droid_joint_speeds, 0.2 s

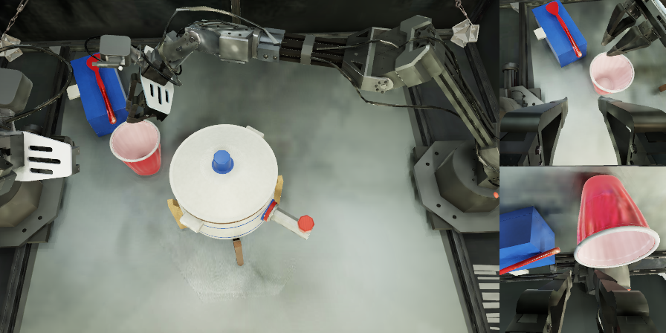R joints -17 45 -40 28 48 -34, 122 206 140, -17 69 -70, -98 -14 10, 22. L joints -42 -25 33 36 105 -119, -6 280 236, 64 -10 -76, -14 -99 2, 31. Camera -317 -14 778, 44 -1 -90, -3 -100 0

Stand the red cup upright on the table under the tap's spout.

[0.00, -0.02, 0.03, 0.00, -0.01, 0.00, 0.60, 0.00, 0.00, 0.00, 0.00, 0.00, 0.00, 0.40]
